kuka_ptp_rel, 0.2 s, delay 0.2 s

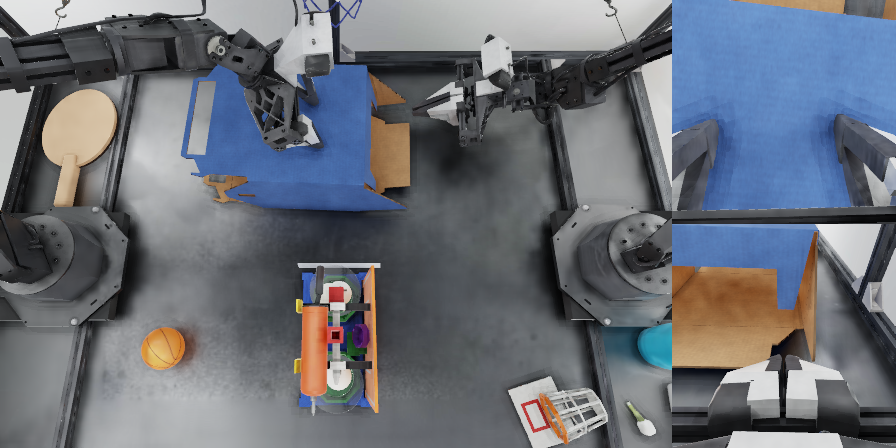R joints -67 26 42 -74 -61 20, 286 -149 46, 5 93 -36, 100 -4 3, 0. L joints 32 8 16 -21 41 39, 206 36 140, 4 -51 -86, -100 -9 0, 70. Camera -127 0 688, 29 1 -96, 0 -100 -1

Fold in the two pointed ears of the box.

R: PTP_REL {A1 -0.20, A2 3.64, A3 -8.94, A4 -6.27, A5 -1.95, A6 5.86}
L: PTP_REL {A1 0.00, A2 -0.04, A3 -0.06, A4 0.04, A5 0.09, A6 -0.05}
L: GRIP(70.5)
